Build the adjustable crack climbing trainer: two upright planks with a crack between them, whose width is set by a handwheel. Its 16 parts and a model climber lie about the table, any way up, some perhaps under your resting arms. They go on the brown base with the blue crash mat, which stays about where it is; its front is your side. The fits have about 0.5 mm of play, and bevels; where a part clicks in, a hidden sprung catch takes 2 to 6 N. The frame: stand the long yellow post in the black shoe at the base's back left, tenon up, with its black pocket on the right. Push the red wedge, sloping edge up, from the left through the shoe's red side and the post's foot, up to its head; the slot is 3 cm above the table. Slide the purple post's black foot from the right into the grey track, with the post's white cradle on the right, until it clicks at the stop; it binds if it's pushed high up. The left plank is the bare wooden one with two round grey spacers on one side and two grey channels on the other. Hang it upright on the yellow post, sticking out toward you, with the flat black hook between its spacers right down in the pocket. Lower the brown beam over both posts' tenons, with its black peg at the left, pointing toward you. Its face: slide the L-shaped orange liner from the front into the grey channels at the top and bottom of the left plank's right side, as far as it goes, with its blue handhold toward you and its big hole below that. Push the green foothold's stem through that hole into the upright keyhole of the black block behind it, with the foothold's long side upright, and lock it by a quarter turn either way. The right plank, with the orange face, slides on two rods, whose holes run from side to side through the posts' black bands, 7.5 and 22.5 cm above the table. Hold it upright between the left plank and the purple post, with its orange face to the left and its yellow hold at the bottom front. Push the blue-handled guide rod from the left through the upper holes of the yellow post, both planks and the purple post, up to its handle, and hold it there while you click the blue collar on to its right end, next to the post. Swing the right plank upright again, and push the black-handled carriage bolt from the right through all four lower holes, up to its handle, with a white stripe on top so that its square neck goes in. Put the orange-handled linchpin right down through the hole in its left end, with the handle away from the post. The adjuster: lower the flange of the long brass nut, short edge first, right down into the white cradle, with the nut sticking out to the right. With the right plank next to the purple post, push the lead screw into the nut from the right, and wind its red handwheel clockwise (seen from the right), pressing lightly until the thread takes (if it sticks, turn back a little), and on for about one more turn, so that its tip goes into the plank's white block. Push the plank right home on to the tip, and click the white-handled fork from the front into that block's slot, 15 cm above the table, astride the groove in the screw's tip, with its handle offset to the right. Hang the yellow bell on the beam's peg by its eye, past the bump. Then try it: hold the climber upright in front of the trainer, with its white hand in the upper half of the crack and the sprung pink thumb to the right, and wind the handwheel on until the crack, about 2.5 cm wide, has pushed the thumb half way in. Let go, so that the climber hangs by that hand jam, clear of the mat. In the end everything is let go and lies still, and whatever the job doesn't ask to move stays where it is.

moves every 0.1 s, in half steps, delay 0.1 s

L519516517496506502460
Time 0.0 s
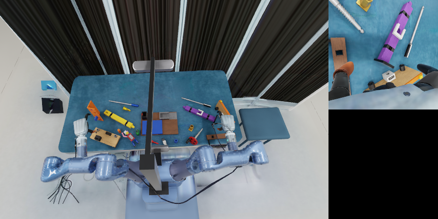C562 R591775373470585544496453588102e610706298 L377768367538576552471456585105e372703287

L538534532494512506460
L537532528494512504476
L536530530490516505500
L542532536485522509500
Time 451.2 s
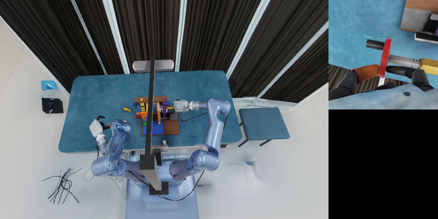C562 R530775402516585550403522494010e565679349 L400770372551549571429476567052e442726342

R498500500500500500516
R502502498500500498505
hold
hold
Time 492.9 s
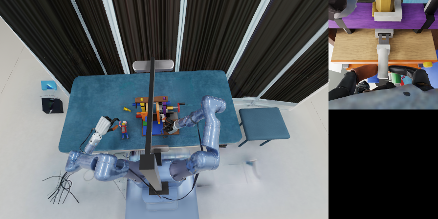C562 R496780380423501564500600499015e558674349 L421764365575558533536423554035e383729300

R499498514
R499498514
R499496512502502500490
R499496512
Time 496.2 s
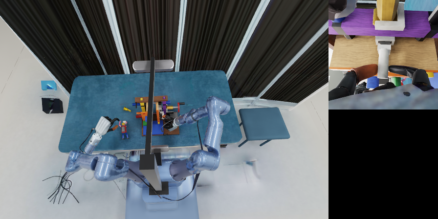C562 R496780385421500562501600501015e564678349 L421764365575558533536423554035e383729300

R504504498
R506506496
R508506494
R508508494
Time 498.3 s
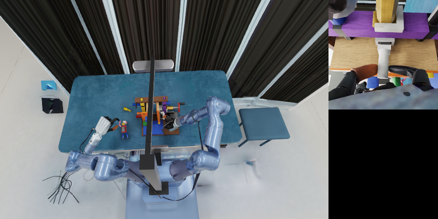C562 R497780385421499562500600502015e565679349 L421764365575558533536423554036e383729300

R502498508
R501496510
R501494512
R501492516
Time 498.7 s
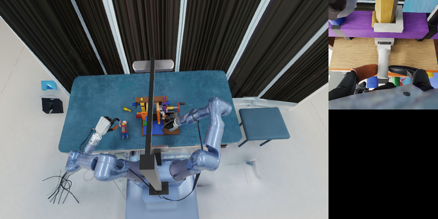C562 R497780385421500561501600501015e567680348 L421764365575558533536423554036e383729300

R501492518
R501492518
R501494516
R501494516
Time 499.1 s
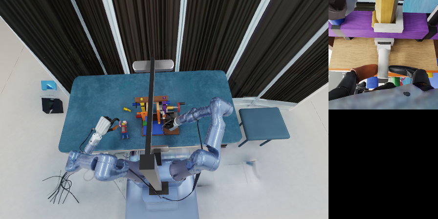C562 R497780386421501561501600500015e568680348 L421764365575558533536423554036e383729300

R501494516
R501492514
R501492514
R499492514
R499494514
R499494510
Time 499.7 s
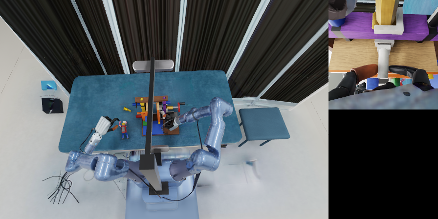C562 R497780386421500561501600500015e568681348 L421764365575558533536423554036e383729300

R500494508
R500494508
R500494508
R497492510
R497490512
R495490514
R495488514
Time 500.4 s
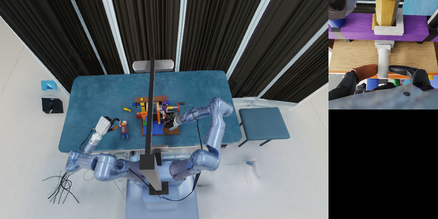C562 R497780387421501561501600500015e568681348 L421764365575558533536423554036e383729300

R495490518
R495490520
R495490524
R495490524
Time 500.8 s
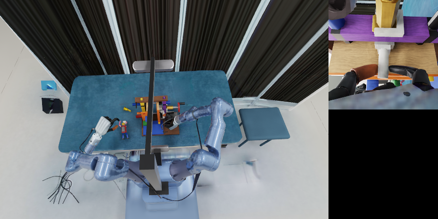C562 R496780388421502561502600500015e569682348 L421764365575558533536423554036e383729300

R495490520
R495488518
R495488514
R495490514
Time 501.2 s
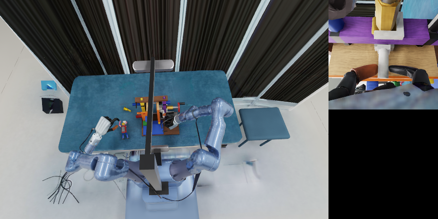C562 R496780389421502561502600500015e570682348 L421764365575558533536423554036e383729300

R495490514
R495488514
R495488514
R495490514
R495488516
R493488518
R493488520
R495488520
R495486518
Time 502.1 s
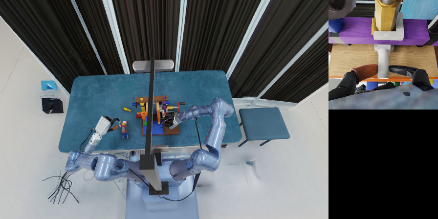C562 R496780389421502561502600499015e570683348 L421764365575558533536423554036e383729300

R495486518506502502490
R495488518506502502490
R495486518506502504490
R495486518504502504490
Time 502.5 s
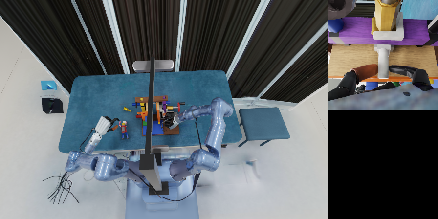C562 R496780389421502561502600499015e570683348 L421764365575558533536423554036e383729300

R495486518
R495488518506502502490
R495488518506502502490
R495486518506500504490
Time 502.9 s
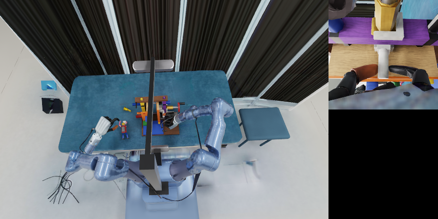C562 R496780389421502561502600499015e570683348 L421764365575558533536423554036e383729300

R495486518504502504490
R495486518
R495486518506502502490
R495488518506502502490
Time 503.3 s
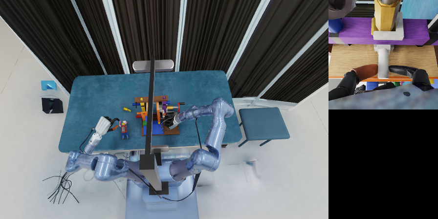C562 R496780389421502561502600499015e570683348 L421764365575558533536423554036e383729300

R495486518506502502490
R495486518506502504490
R495486518506500504490
R495486518506502504490
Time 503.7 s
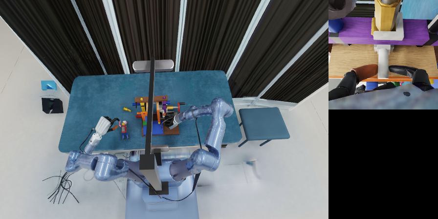C562 R496780389421502561502600499015e570683348 L421764365575558533536423554036e383729300

R495486518
R493486518
R495486518
R495486518
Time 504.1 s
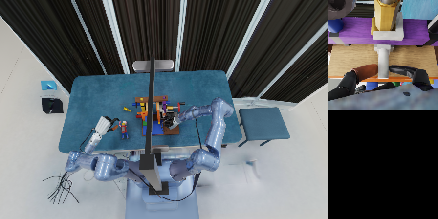C562 R496780389421502561502600499015e570683348 L421764365575558533536423554036e383729300

R495486518
R497492510502500500490 L501516524496496504505
R500498502 L499534550493494510505
R500500500500500500490 L499530548496496508500
R500498502500500500526 L499528548493494512500
R500498502500500500526 L499532558491490518500
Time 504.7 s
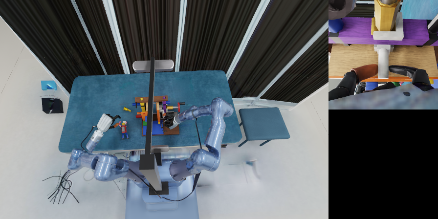C562 R496780389421502561502600499016e570683348 L421770374569564533538428558036e384729304

R500498502502500500517 L499532562489490517500
R508498494500498500505 L497530562489488519500
R519498491 L497530564487486523500
R522500493 L497522550487490517500
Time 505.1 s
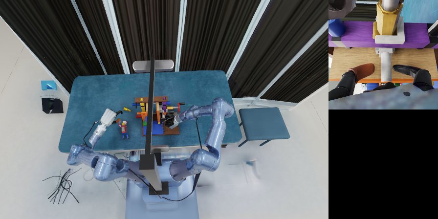C562 R499780389421502561502600500030e572683347 L421777387556576533543440567036e384725309

R537500490 L497522550487490517500
R553498489 L497530560487486523500
R546500493 L500520544489490515500
R544498492502500498500 L500518536489492513500
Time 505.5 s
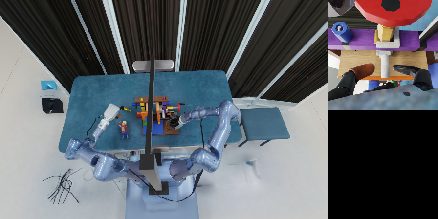C562 R508780388421503561503600500030e580683343 L421782397543585530544451575036e384719314

R555494489504496496500 L496524544489488519500
R563496489504496494500 L502522544489488517500
R563496489506496492500 L502526542487490517500
R565496488509494488500 L500532544487488519500
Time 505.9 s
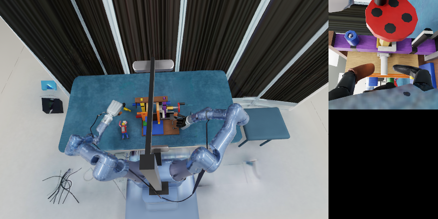C562 R520779386419503559507600504030e588682336 L420788405528592526544464582036e385716318

R563494489509494488500 L502530540489490517500
R563494489511492489500 L506538536487490515500
R565494488511490487500 L504548538487488517500
R561494489511492489500 L506546534489490515500
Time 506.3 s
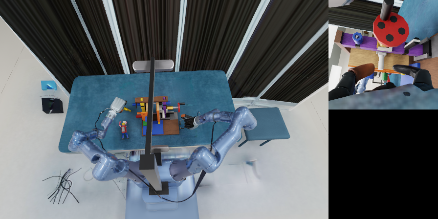C562 R533778384416507554516598512030e593679330 L419795414513597520541476588036e389717323

R559492487509492488500 L507544522491494510500
R561494487509494488500e516482467 L505542516494496506500
R557494491509494490500 L503538512496496504500
R532496494504498494500 L506524506
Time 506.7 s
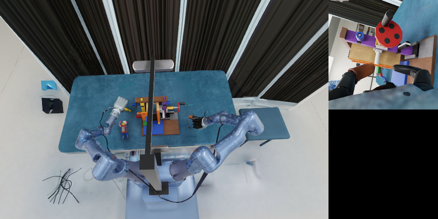C562 R546777382414511549523595520030e597676323 L420803418507598516539482590036e394721327

R526496495502500498500 L504510502
R526496493504496498500
R530498496
R522498497500500498500
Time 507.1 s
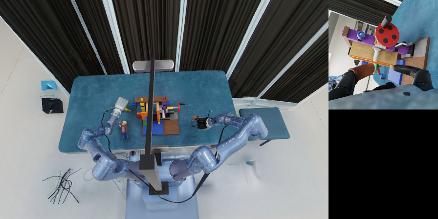C562 R551776381414511549525594522030e599676319 L420805418507598516538483591036e396723327

R516498497
R514498497502498498500
R512498497
R510498499
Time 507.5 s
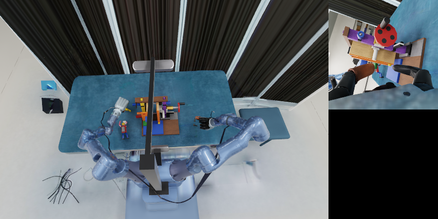C562 R555776380413512548526594523030e600676316 L420805418507599516539483591036e396723327

R510498499
R510498499
R504498498
hold
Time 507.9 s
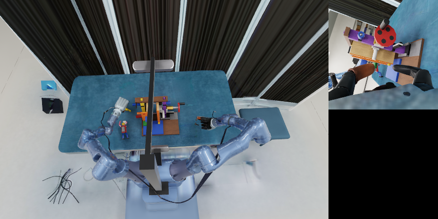C562 R557776380414512549526594523030e601676315 L420805418507599516539483591036e396723327

hold
hold
hold
hold
hold
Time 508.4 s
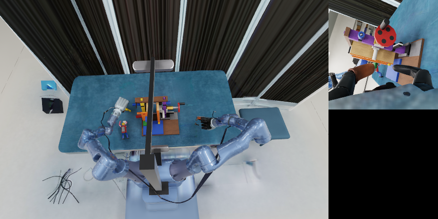C562 R557775380413512549526594523030e601676314 L420805418507599516539483591036e396724327

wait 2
L500516502
L500532504504500498500
L502534502
L502530502
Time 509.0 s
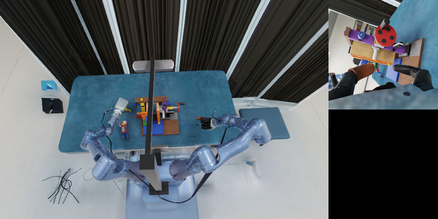C562 R557775380413512549526594523030e601676314 L420809418508598517538481590036e399728327

L500522504
L502516504
L502512502
L502510502
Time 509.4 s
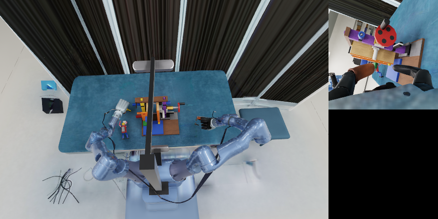C562 R557775380413512549526594523030e601676314 L420813419508598517538481590036e403732327

L502504502500500500461
L502500500500500500461
L500500500500500500485
L498498502500500500484
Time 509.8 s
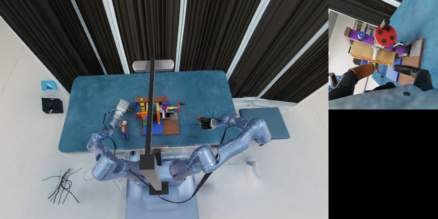C562 R557775380413512549526594523030e601676314 L421814419508598517539481590021e404733327

L498498502500500500484
L500492500
L498484500
L496468502
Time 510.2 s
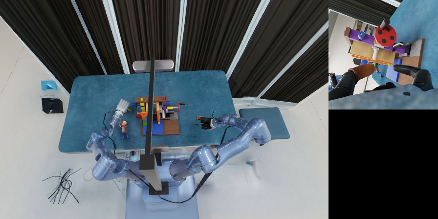C562 R557775380413512549526594523030e601676314 L421813419507598517539482590021e403731327

L494458502
L496470504
L494490502
hold
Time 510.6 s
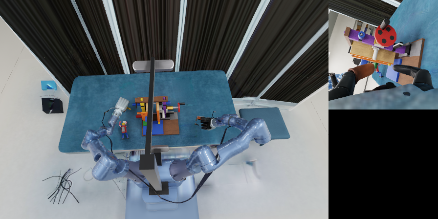C562 R557775380413512549526594523030e601676314 L421808419507598517539481590021e398726328

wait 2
L500484496498498492490
L504468492499496484490
L507452484497494474490
L511448475496492466490
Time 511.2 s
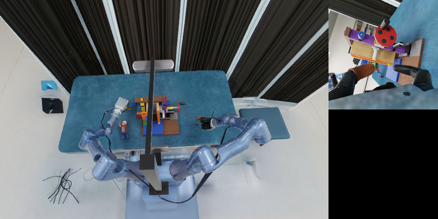C562 R557775380413512549526594523030e601676314 L422803417518597515535479591021e395723326

L512450471496492464490
L514456469494492464490
L516458467494492466490
L518458467494492466490
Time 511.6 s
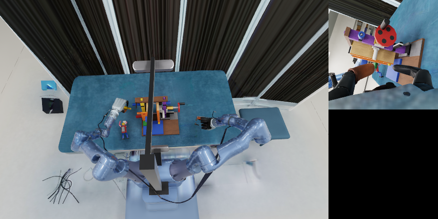C562 R557775380413512549526594523030e601676314 L426794410542590513524476594021e388717322

L518458465494494466490
L516460463494494466490
L518460463492494466490
L520460461492494466490
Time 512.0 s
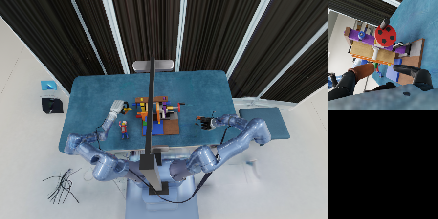C562 R557775380413512549526594523030e601676314 L430786402563577510513477596021e383713317

L522456461492496466490
L522458461490496465490
L524454461490496467490
L524454461490494467490
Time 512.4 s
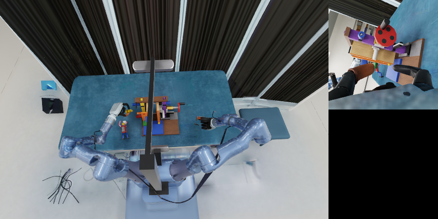C562 R557775380413512549526594523030e601676314 L435778394580560507505482598021e379709312

L526452461492494466490
L528452461492494466490
L532452464492494466490
L534450466492494464490
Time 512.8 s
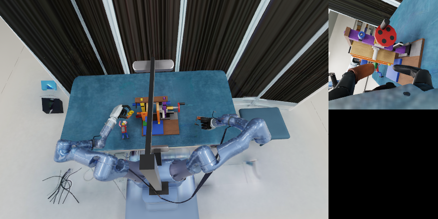C562 R557775380413512549526594523030e601676314 L441769386592538507497489599021e376707306

L534452468494494464490
L534454472494494464490
L535456478496494464490
L537458484498494464490
